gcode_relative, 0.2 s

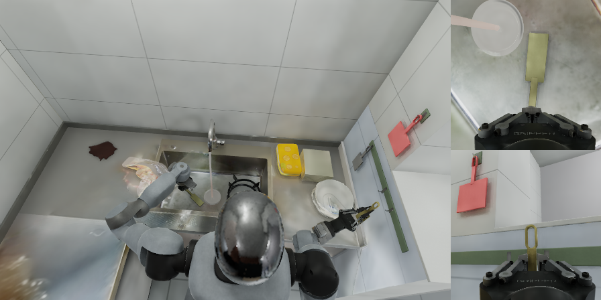R 274 -523 498, 41 -85 35, -90 -43 0, 14. L 501 300 72, 19 -1 -98, -80 57 -16, 0. Camera -149 42 1443, 57 3 -82, 8 -100 2

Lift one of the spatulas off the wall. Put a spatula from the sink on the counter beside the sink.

T1 G91 G1 X0.3 Y-0.8 Z0.7 A0.0 B0.0 C0.0 S0.0
T2 G91 G1 X-0.2 Y-0.2 Z-2.6 A0.0 B1.0 C-0.5 S30.0
